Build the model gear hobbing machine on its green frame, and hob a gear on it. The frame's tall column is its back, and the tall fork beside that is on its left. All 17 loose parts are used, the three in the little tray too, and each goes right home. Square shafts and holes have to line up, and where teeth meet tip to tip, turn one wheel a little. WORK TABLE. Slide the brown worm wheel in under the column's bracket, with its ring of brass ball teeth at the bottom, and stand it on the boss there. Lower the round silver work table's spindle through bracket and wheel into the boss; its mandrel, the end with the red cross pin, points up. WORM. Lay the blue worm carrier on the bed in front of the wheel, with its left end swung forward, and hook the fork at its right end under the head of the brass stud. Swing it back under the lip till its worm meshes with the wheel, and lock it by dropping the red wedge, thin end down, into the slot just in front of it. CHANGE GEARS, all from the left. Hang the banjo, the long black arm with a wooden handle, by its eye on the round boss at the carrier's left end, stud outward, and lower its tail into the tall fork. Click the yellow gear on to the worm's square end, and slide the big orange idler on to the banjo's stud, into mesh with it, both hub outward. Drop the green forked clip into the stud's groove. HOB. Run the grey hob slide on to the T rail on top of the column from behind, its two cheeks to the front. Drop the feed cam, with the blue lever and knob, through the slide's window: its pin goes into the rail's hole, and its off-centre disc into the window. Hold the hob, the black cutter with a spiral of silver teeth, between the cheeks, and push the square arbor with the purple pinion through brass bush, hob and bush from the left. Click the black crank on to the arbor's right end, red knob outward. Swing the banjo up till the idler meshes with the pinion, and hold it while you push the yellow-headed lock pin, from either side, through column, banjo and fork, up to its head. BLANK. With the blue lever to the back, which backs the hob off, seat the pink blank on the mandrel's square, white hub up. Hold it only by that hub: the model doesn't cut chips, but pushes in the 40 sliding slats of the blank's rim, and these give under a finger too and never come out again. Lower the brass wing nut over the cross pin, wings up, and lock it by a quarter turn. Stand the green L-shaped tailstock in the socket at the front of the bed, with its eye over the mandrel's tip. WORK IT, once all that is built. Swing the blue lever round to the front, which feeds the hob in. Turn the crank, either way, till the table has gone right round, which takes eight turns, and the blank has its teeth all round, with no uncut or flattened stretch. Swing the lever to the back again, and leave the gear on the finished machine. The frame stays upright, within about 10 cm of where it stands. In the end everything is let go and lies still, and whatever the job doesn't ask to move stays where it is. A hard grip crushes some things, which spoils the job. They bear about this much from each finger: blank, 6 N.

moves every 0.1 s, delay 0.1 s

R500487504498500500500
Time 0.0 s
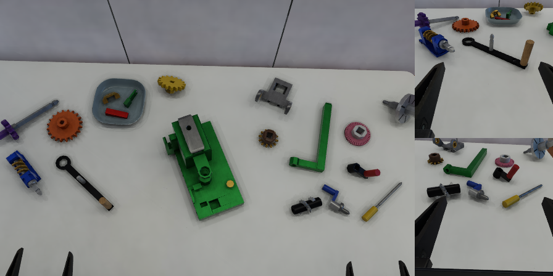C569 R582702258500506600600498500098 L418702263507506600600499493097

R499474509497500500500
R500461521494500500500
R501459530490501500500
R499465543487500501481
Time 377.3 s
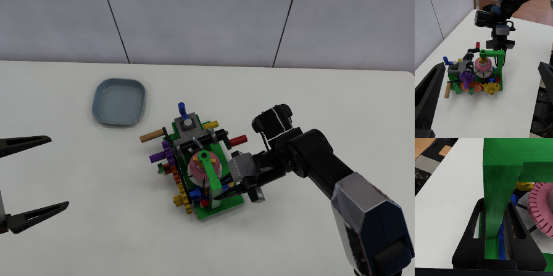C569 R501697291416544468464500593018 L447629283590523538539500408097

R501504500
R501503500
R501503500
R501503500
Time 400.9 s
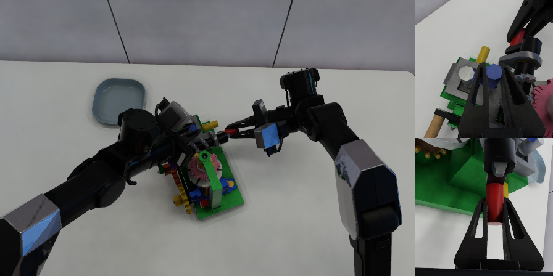C569 R510703328408539497472440575016 L493691326564550558567500426015

R512489472
R509478479
R506469485
R502467498
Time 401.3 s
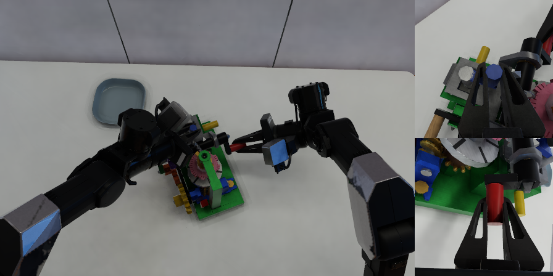C569 R514700319408540497472442576016 L493691326564550558567500426015

R498467508
R493477519
R490488525
R489502529
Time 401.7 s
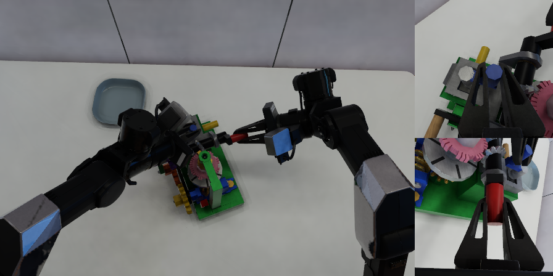C569 R513689322409541498472441576016 L493691326564550558567500426015

R488513530
R491524523
R493533518
R498536504
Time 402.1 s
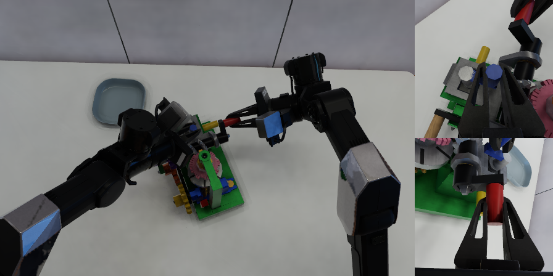C569 R510692331408540498472439575016 L493691326564550558567500426015

R503536494
R508527481
R510514475
R511501475
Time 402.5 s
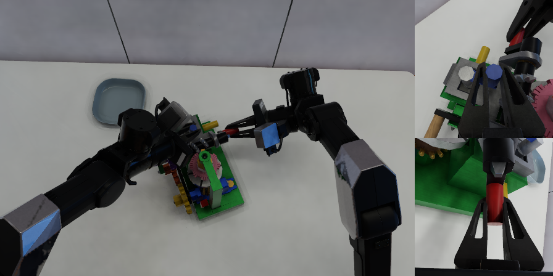C569 R510703328408539497472440575016 L493691326564550558567500426015

R510492478
R508489482
R505492490
R504484492
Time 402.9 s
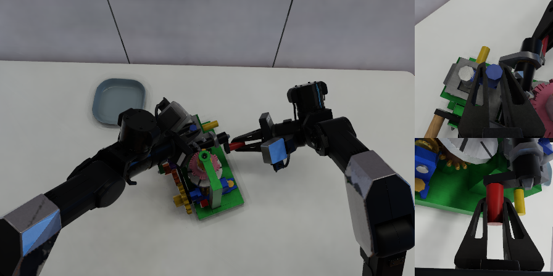C569 R513702320408539497472441576016 L493691326564550558567500426015

R504477492
R503481494
R501489498
R500497500
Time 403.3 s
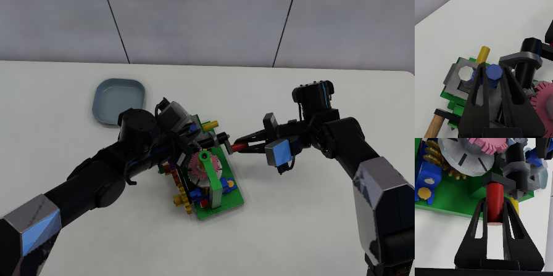C569 R514697318408540497472441576016 L493691326564550558567500426015

hold
hold
R499490505
R497479510
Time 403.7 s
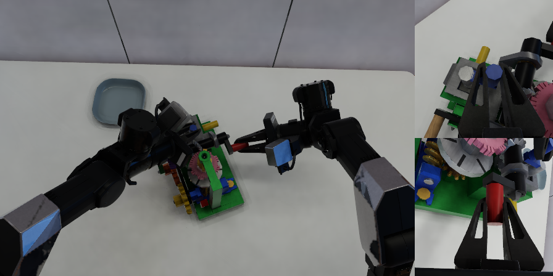C569 R514696318408540497472441576016 L493691326564550558567500426015

R493480519
R490488525
R488502528
R488512530
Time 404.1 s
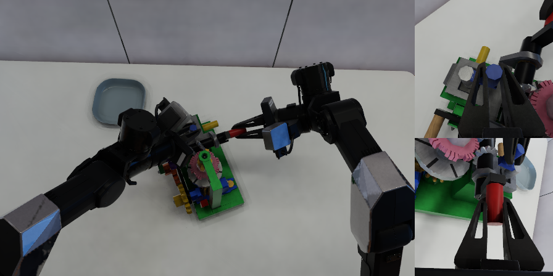C569 R512689324409541498472441576016 L493691326564550558567500426015

R491524524
R493533518
R498536505
R502536494
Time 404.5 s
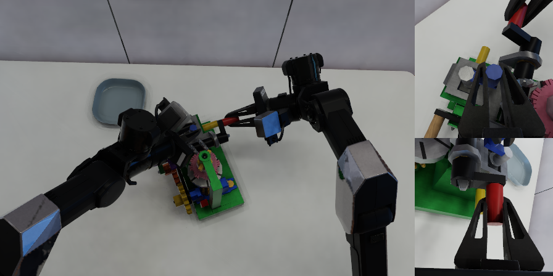C569 R509694332408539498472439574016 L493691326564550558567500426015

R507527481
R510515475
R512500473
R512490472
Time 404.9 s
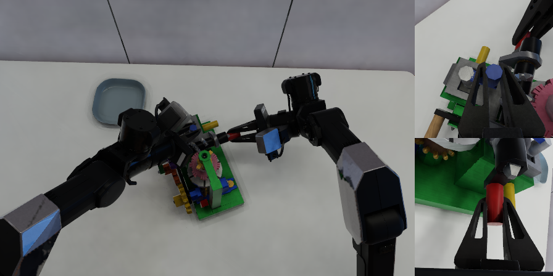C569 R511704325408539497472440575016 L493691326564550558567500426015

R509478478
R506470484
R502467497
R498467507
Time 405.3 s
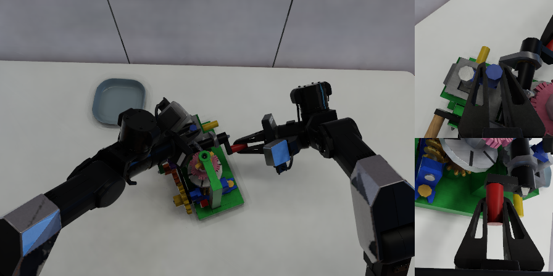C569 R514698318409541497472442577016 L493691326564550558567500426015

R493476518
R490487524
R488502528
R488512530
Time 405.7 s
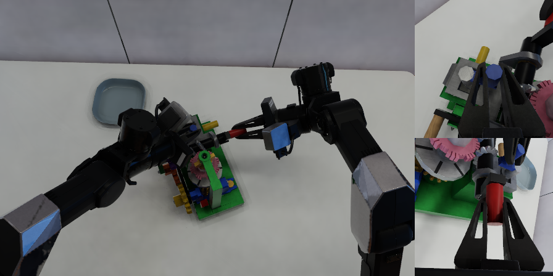C569 R512689324409541498472441576016 L493691326564550558567500426015

R490524524
R493532518
R498536505
R502536495
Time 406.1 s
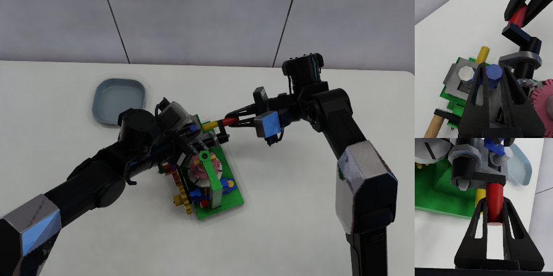C569 R509694332408540498472439574016 L493691326564550558567500426015

R507527482
R510515475
R512501473
R512490472
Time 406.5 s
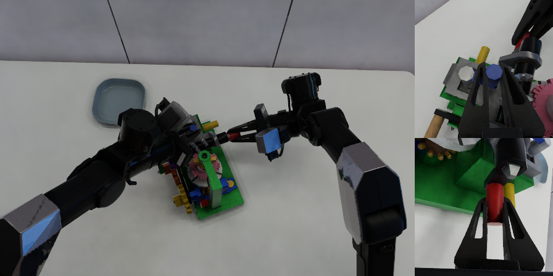C569 R511704325408539497472440575016 L493691326564550558567500426015

R509479478
R506471484
R502467496
R498467506
